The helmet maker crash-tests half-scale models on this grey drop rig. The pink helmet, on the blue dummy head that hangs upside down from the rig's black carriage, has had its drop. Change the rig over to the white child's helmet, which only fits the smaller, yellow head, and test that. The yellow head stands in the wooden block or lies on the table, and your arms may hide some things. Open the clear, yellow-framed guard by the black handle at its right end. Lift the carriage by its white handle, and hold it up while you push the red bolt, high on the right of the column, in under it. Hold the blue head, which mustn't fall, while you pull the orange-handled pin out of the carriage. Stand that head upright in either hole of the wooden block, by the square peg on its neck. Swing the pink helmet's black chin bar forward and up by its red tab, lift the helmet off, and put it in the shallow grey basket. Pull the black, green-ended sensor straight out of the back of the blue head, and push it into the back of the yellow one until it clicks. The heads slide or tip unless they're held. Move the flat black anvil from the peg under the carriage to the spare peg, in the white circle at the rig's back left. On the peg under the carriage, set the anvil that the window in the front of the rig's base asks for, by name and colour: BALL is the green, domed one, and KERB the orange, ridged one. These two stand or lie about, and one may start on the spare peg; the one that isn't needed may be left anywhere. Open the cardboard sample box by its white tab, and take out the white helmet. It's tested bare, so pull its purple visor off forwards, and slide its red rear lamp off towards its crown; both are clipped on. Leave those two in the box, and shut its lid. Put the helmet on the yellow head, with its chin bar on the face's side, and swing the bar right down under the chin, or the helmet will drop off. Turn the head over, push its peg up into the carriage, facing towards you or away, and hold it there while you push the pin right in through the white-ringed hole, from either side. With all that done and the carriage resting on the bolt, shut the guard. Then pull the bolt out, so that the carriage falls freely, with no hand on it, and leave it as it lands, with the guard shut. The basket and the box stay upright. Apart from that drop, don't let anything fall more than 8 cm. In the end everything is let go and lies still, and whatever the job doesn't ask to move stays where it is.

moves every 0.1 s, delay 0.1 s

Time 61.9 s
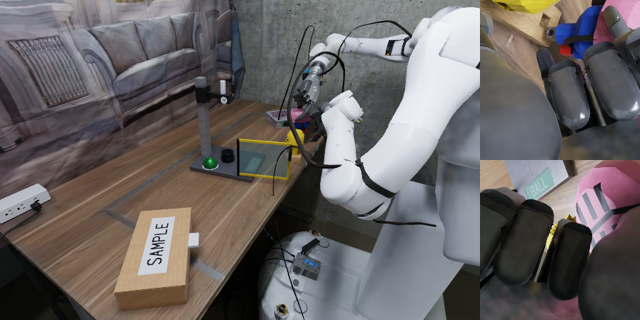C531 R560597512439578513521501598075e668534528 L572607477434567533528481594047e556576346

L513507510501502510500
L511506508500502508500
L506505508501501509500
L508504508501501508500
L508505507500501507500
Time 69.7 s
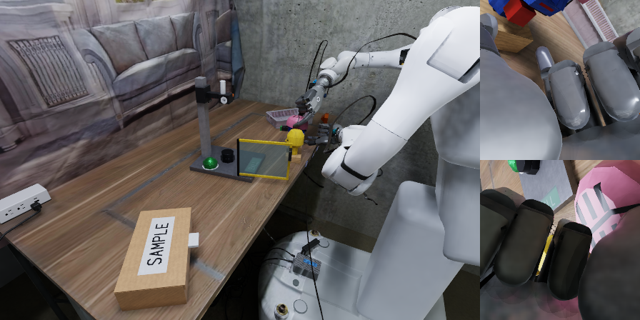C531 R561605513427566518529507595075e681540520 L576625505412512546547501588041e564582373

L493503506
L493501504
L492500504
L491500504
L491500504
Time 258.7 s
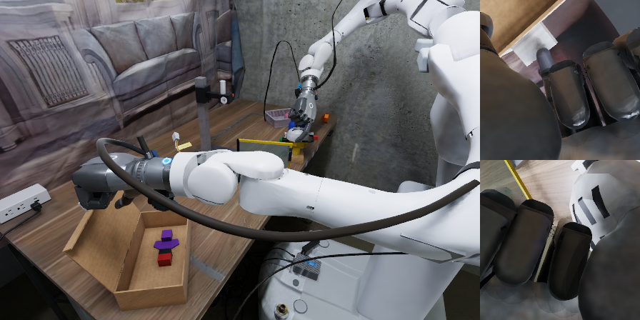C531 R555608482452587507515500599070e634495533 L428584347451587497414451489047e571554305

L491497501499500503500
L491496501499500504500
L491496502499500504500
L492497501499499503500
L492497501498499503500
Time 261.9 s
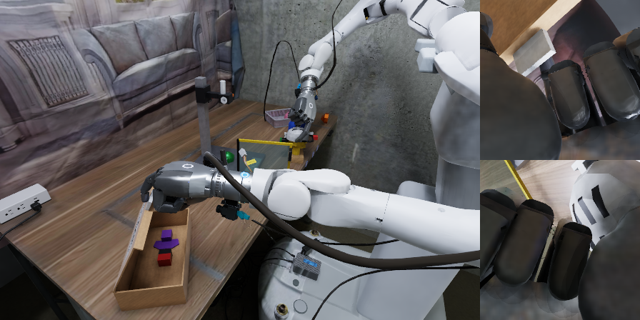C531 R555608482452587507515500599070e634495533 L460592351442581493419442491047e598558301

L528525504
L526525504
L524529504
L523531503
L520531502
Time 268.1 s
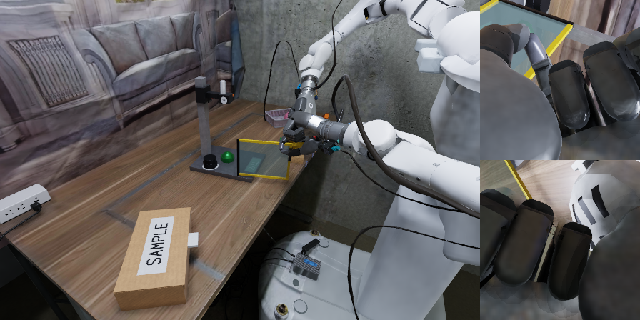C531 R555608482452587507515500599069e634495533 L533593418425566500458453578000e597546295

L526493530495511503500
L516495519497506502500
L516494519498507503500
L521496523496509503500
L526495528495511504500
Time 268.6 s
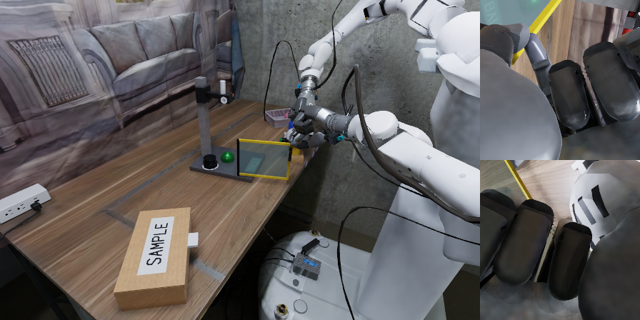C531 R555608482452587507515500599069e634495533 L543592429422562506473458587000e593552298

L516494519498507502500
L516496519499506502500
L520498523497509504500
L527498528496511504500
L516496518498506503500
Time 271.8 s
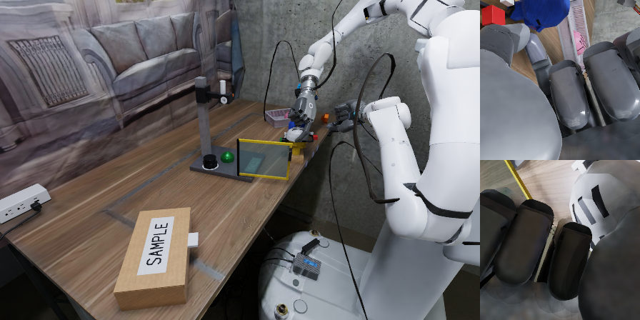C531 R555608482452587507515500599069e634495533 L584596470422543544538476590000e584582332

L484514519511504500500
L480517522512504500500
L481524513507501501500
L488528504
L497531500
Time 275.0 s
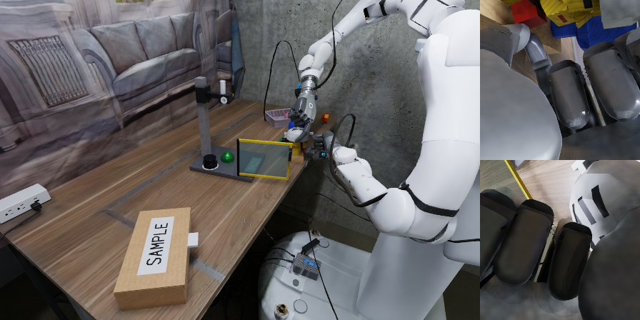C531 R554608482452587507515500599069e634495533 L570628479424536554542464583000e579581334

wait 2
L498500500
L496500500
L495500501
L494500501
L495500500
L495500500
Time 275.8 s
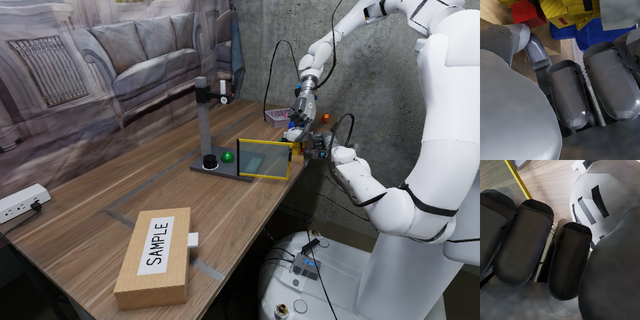C531 R554608482452587507515500599069e634494533 L570628479424537554542463583000e579581334

L496500500
L496500500
L496500500
L496500500
L496500500
L496500500
L496500500
L496500500
L496500500
L496500500
L496500500
R501489500 L496500500501500501540
R501479500 L496500500501500501540
R500471500 L496505498499500500530
R497467500 L499505498498500500510
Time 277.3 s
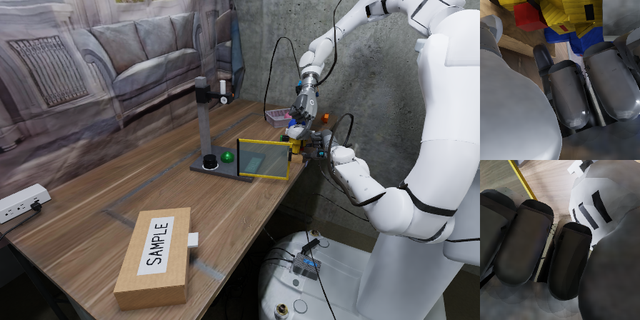C531 R556602482453588507515500599069e636493533 L569626480424535556542461582039e579581334

R493470500494504502500 L499507497498500500505
R488474499489508503500 L500508496
R486480501486511503500 L500508496
R485483502485512503500 L500508496
R486485502484512503500 L512506491
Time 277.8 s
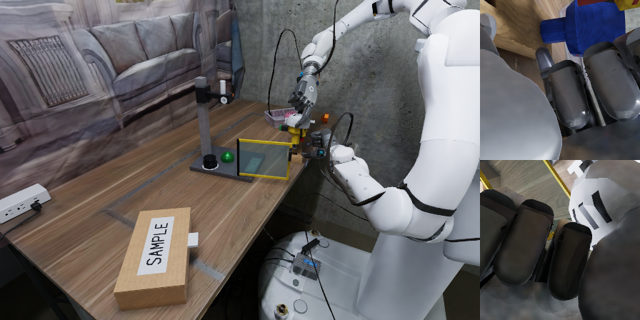C531 R552592481451587498527518595069e643494534 L568625480424535555542461582042e579581333

R487486501484512502500 L524503487
R488485501484511502500 L528490488499499494500
R487485501484511503500 L525474493502499488500
R488486501485511503500 L505462500505498486500
R489487501487510502500 L490464503505498486500
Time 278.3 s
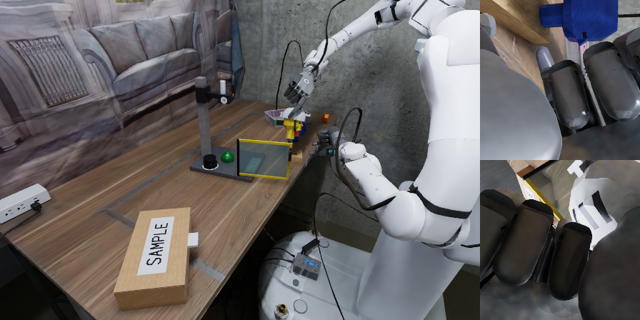C531 R548586480447583483543543579069e649500535 L575620475428545553535457583043e580579329

R491489501490507501500 L487471504504498490500
R490489501490508502500 L487469503505498490500
R489487501488509503500 L487466501506497486500
R492489501490507502500e502501500 L488470500505498490500
R492489500489507502500e501501500 L489471497506498490500
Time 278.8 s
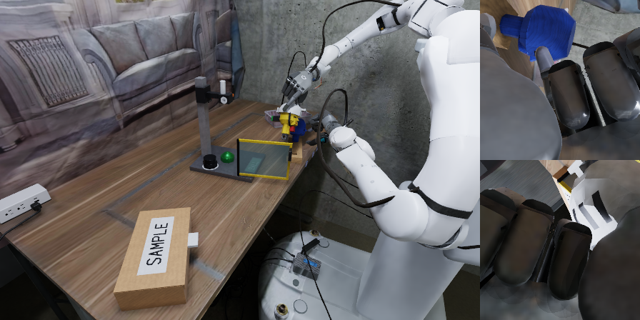C531 R544582480443579475552558563069e653504534 L567605476436555553520445581043e578577327

R491488501487509502500 L490469494507497487500
R493491502490507501500 L491473496506497491500
R494491500490507501500 L492473493507497491500
R491486499487510502500 L491470489509496487500
R494489500491507502500 L492476492507496492500
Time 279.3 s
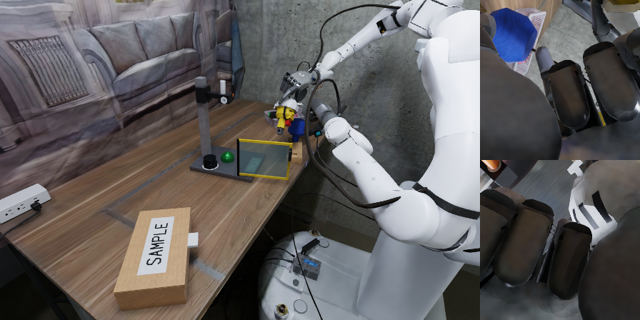C531 R541577480438572469559569542069e654507534 L562593473445562556502434575043e577574322

R494490499490506502500 L492478489508496492500
R490486500486509502500 L491475484511496488500
R493490500491507502500 L492480488507497492500
R494489499491507502500 L491483486507496492500
R491485499486509502500 L489478481511495489500
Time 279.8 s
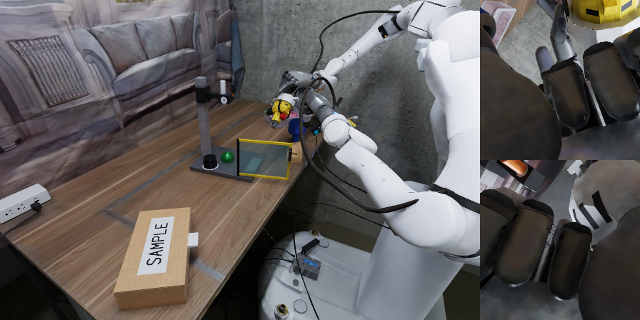C531 R538574480433565465562575522069e655510534 L556584467451563560486426566043e579570315

R494489499490506502500 L492485485508496493500
R494490498491506502500 L492488483508496493500
R491486499488509502500 L488485477512495489500
R492486498488508502500 L483486471514493489500
R494489497490506502500 L483490469513493489500
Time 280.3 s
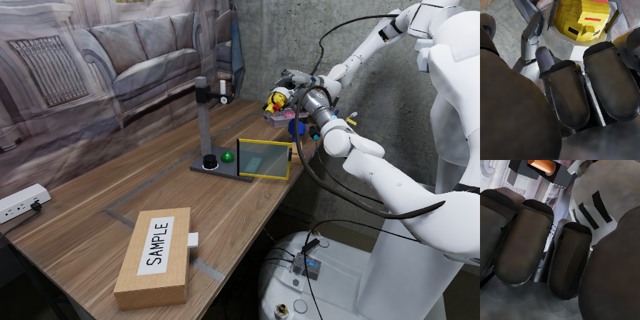C531 R535569480427557462562578497069e655513534 L549575456455558568467418548043e582564309

R496492498495503502500 L490498481507496493500e504489490
R498494499 L489501480507496494500
R498494500 L487500475511495491500
R498494500 L489503479508495494500
R498494500 L491505483506496495500
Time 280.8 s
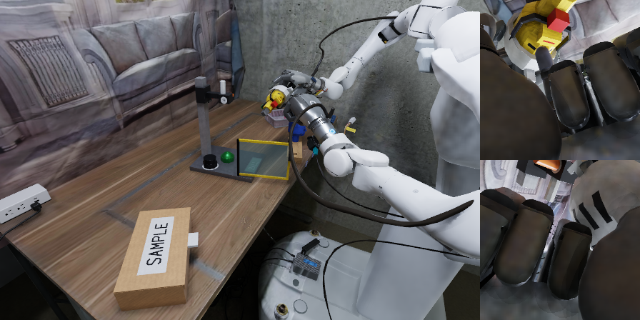C531 R534569479426555462562578491069e655515534 L542575445457553573453417532043e586559304

R498495501 L490504482507496494500
R498495501 L491505483506496495500
R498495501 L494504486505497496500
R498495501 L497502491504498497500
R498495501e504504499 L497502493503499497500
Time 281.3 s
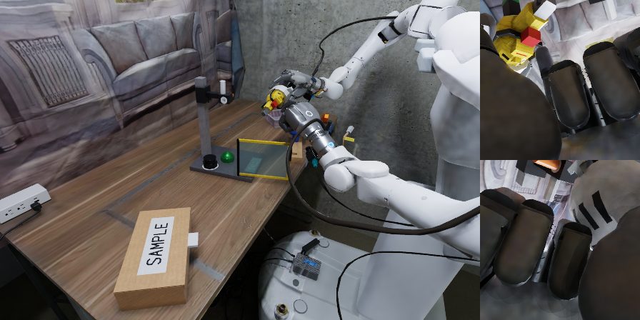C531 R534569479426555462562578491069e655515534 L538576438456549576445419521043e589558302

R498495501e504504499 L497501493503499497500
R499496501 L497501493503499498500e514503500
R499497500 L498502493503499498500e516505501
R499497500 L497502492503498498500
R499497501 L497501493503498498500
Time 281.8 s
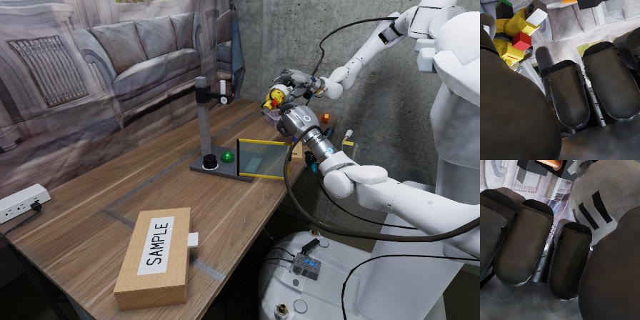C531 R534568479425554462561579492069e656516534 L536577435457547577442420516043e593558302

R499497501 L499500496502499498500
R499497501
R499497501 Le509503502
R499497501 Le508503502
R500498501
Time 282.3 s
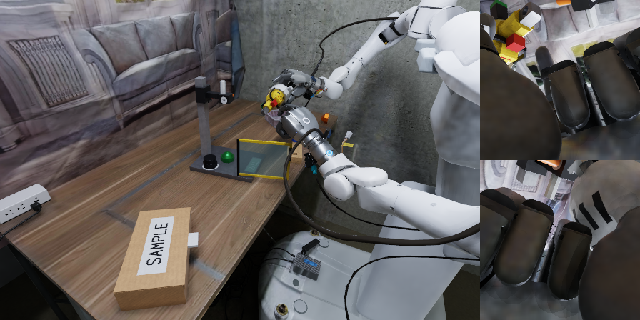C531 R534568479425554462561579492069e656516534 L535577434457546577441421515043e595559302

hold
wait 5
L498496510501500499500
L495491520
L492485529502500498500
L490481533502499498500
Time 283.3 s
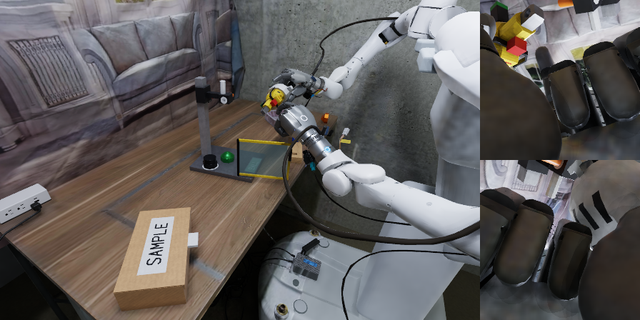C531 R534567479425554462561579492069e656516534 L534575440458547577439422514043e595563306

L492483529502500498500
L492484529
L491488529502500498500
L491490526e496520524
L495495515
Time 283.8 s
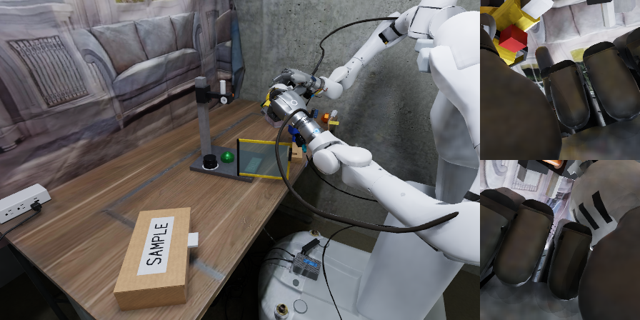C531 R534567479425554462561579492069e656516534 L529569454459547578436424512043e592573316

L495500512
L495504512
L495504513
L496503509
L497503508
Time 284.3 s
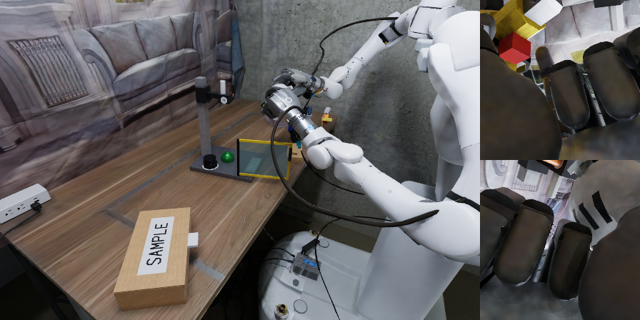C531 R534567479425554462561579492069e656516534 L527570459459547578436424512043e591577322

L497504507
L497504507
L497504507
L497503507
L498502506
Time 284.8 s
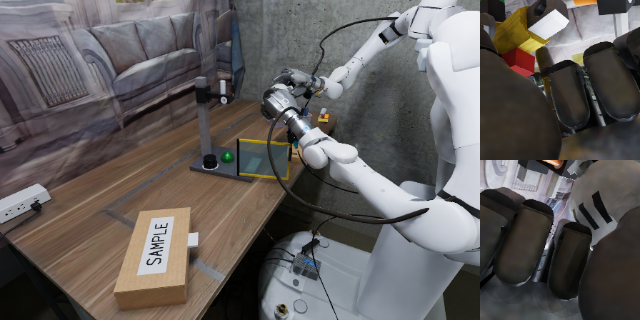C531 R534567479425554462561579492069e656516534 L525572462459547578436424512043e590579325

L499501503
hold
hold
hold
L500500501500500500460
L500500501500500500460
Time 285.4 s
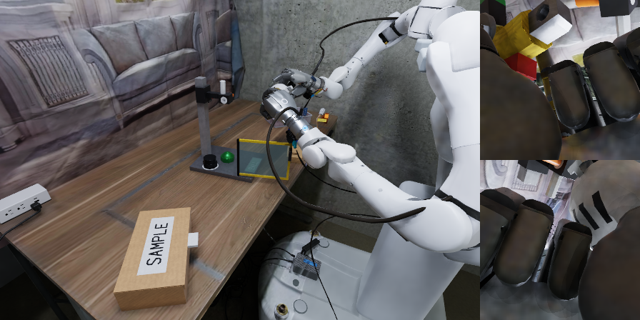C531 R534567479425554462561579491069e656516534 L525572462459547578436424512028e589579326

L500501501500500500475
L500501500500500500475
L500500500500500500475
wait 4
R500500500500500500529
R500500500500500500529
R500501500500500500515
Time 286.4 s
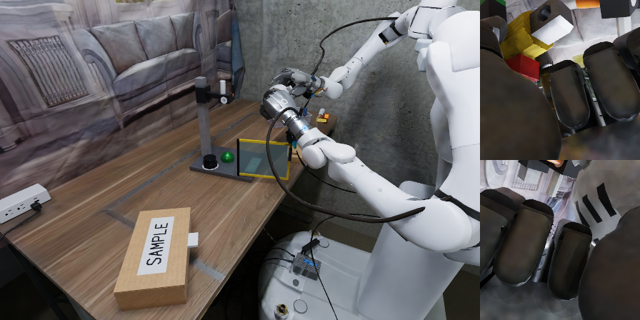C531 R534567479424553462560579491090e656515534 L525573463459547578436425512028e589579326

R500502500 L500498500
R500503500 L500498500
R500503501 L500498500
R500503501 L500498500
R500503501 L500498500
R500503501
R510496507
R520489512
R516488523499505495500 L499499500498500501490
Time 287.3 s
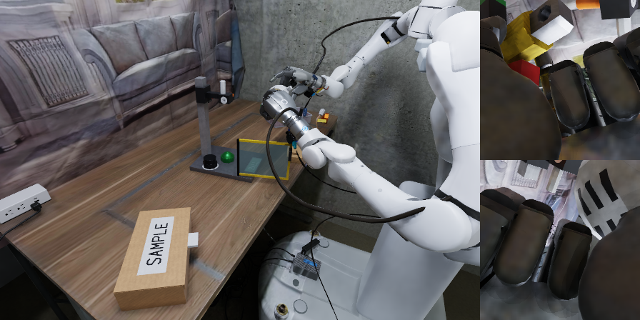C531 R537564481425553462560579492092e660514533 L525573463459547578436424512028e589579326

R507490531499508492500 L498500499497500503490
R494496527499508492500 L495501498494501507490
R487505523499507491500 L491502497492501510490
R483509520499507492500 L488502496489501513490
R482510518500506492500 L488503496488501514490
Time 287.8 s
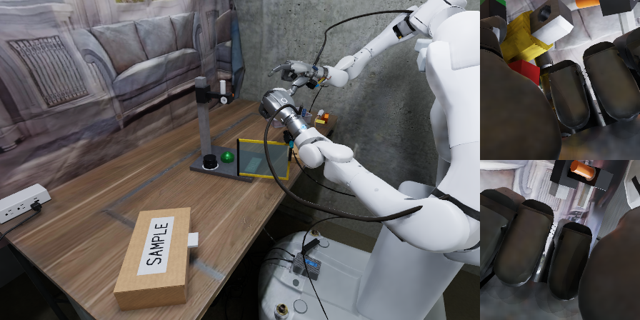C531 R534563493428563469569570481092e667509531 L523574462454550573446419522028e585577323

R479511520500507490500 L489503496489501513490
R476512523500508489500 L490502497491501511490
R476511522500508490500 L491501497491501510490
R473510520498506490500 L490502497491501510490
R470510518496505489500 L490501497491501510490
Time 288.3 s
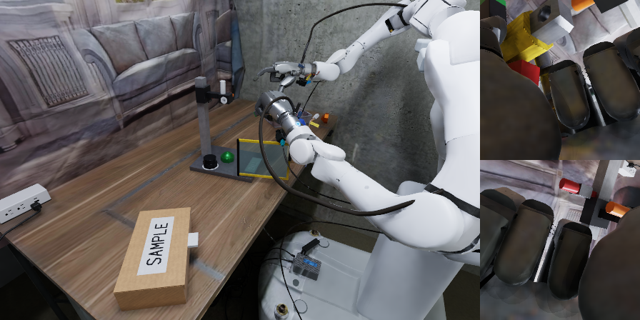C531 R523569503437574476578556470092e656504533 L520577461446552566464415538028e577572320

R470508518496504489500 L491501498492501510490
R469505514493500489500 L490501498491501511490
R466504513491498488500 L489502497490501512490
R471502512493499491500 L490501497492501509490
R473500508492497492500 L489501498491501510490
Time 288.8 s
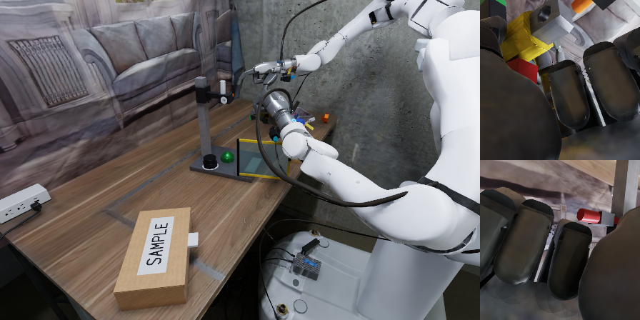C531 R507571509452581466586536464092e639499534 L516578460439552559480417552028e570567317

R473502503488494490500 L488503498488502513490
R474499501486493491500 L486502498487502515490
R478498499486492492500 L485501498487502515490
R485500495486491493500 L485501500487502514490
R488499493485491494500 L484500501487501514490
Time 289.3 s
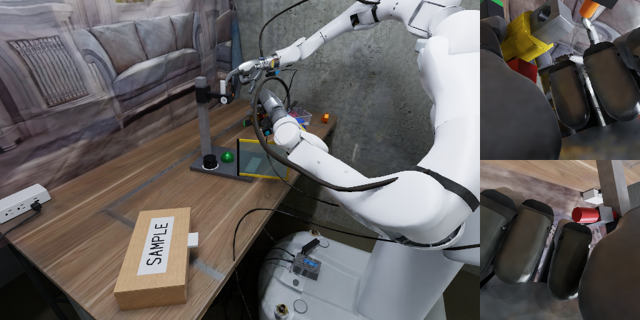C531 R497569506472575440595513471092e623504532 L511582459429549551501429570028e562562316

R494500492484491495500 L483500503487501514490
R498501492484492496500 L484501504487502514490
R504503492484492496500 L482501505487502514490
R508504491483492497500 L480501506487501514490
R512504492483493498500 L478501508487501514490
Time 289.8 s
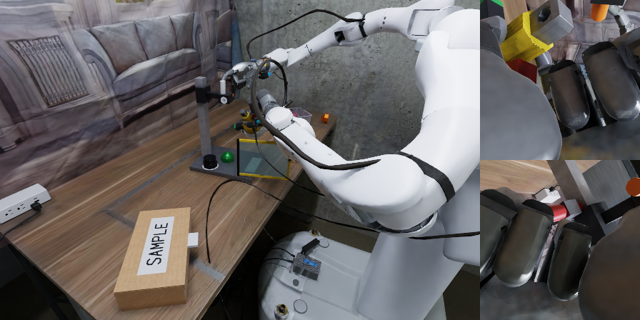C531 R497566500489554417599500486092e611519526 L504584462420542543519451585028e553557320

R514505492483494498500 L478500509487501514490
R513504494486495499500 L477499510487500514490
R510504494489496499500 L476499511487500514490
R505503498494498499500 L478499511488500513490
R501503500 L481498510490500511490
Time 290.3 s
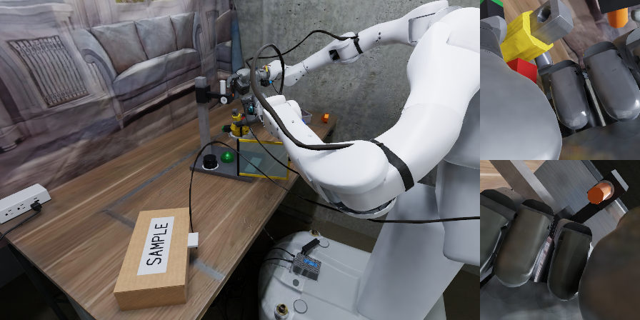C531 R502567496497535406600496496092e607533521 L495587466412531536530479593028e544556327

R500502501 L485497508492500508490
R500502500 L486496506494500507490
R501502500 L487495504495500506490
R501502500 L489496504496499505490
R501503500 L489495504496499505490
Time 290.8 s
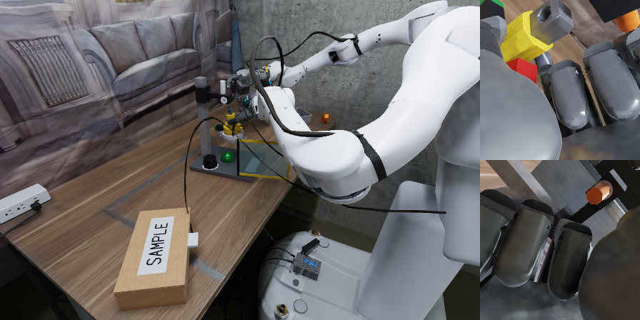C531 R502566496497535406600496496092e607534520 L490587469409525534533493594028e539555334

R501503501 L492496503498499504490
R501502501 L491494502498499504490
R501502501 L492494502497499503490
R501503501 L492494501
R501503501 L494495501
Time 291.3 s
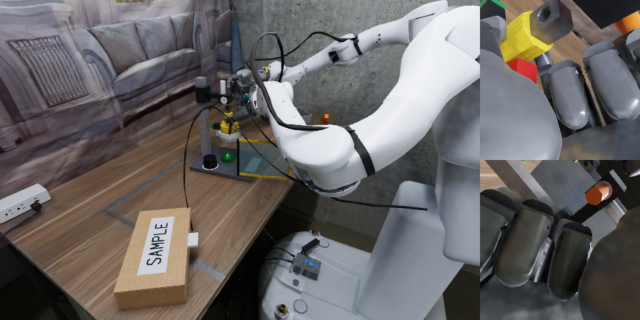C531 R502567496497535406600496495092e607534520 L488585470408522533534500594028e537555337

R501502501 L496498499
R501502500 L496498499
R501502500 L496497499
R501502501 L496497499
R501502502 L496497499
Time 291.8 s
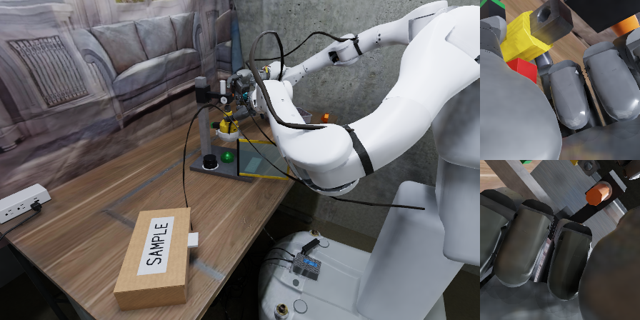C531 R502567496497535406600496496092e607534520 L488585470408522533534500594028e537554337

R501502502 L496497499
R500502501 L496497499
R500502501 L496497500
R500502501 L497497500
R501502500 L498498500
R501502500 L498499500
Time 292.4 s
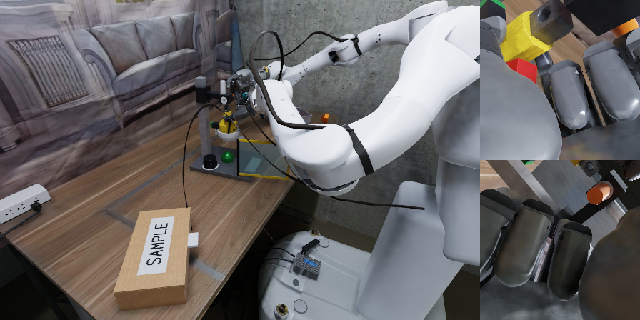C531 R502567496497535406600496495092e607534520 L487585470408522532533500594028e536554337

R501502500 L498499500
R501502501 L498499500
R501503501 L498499500
R501503501
R501502501
R501502501
R501503501
R501503501
R500502500
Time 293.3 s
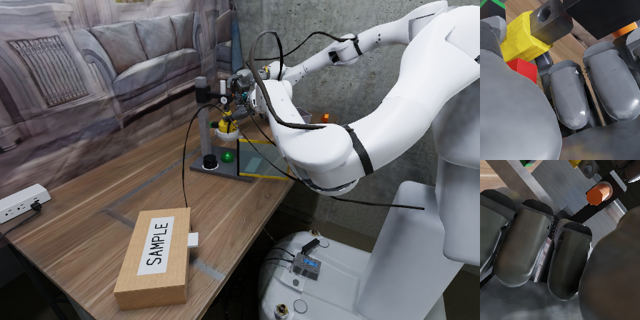C531 R502567496497535406600496495092e607534520 L487585470408522532533500594028e536554337

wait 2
R501502500
R501502500
R492501495498502500495
R484501491495504500495
R480502484494505499494
R480503483494505499494
R484502484495503499494
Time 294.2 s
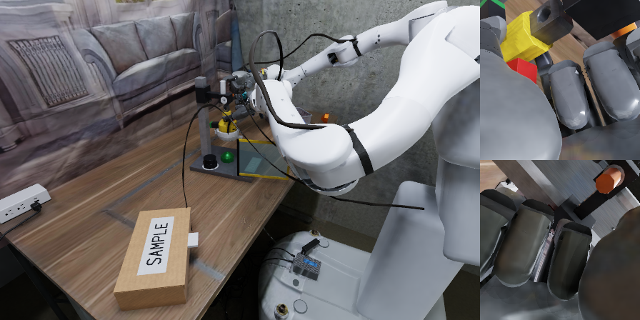C531 R494566492490528405599496488083e605535519 L487585470408522532533500594028e536554337

R490503485497501499494
R494505486499501499494
R497505487499501500494
R499503491499500500494
R500503494500500499494
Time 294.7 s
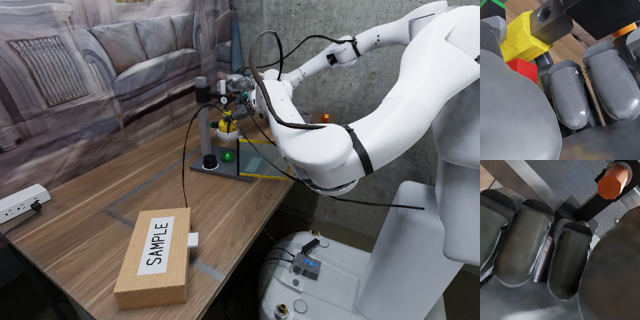C531 R490567486488525404599495486070e604535517 L487585470408522532533500594028e536554337

R500504493500500499494
R500504492500499500494
R500504494500500500494
R500504493500500500494
R501503495500500499494
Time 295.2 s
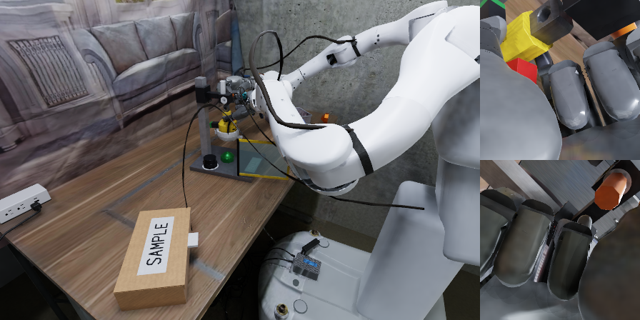C531 R490568482488524404599495487056e604535517 L487585470408522532533500594028e536554337

R501502499501500499494
R501502501501500500494
R500501502500500500494
R500502501500500500495
R501502500
